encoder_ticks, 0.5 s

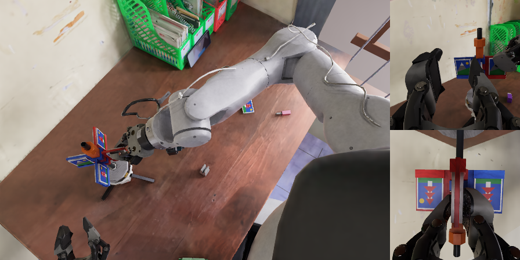R joints -30 -35 31 -124 151 -32 -54, 474 -123 273, 68 33 -66, -47 88 -4, 13. L joints 66 -46 -48 -108 53 -7 20, 458 59 350, 61 -74 28, -75 -65 -9, 31. Camera 229 -14 903, 12 -34 -93, -94 -34 0
1706,1654,2402,639,3762,1681,1429,13,2797,1523,1496,824,2652,1967,2278,31

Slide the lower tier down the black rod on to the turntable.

1676,1653,2384,654,3749,1687,1463,0,2797,1523,1496,824,2652,1967,2278,32
